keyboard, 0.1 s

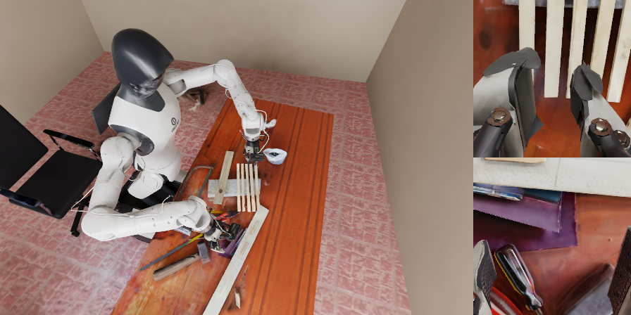R -49 1040 342, 49 85 -20, -38 0 -93, 78. L 86 1038 778, 3 94 -35, -100 1 -6, 20. Camera 1170, 0 79 62, 100 0 0

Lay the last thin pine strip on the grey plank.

L> r1 w2 x1
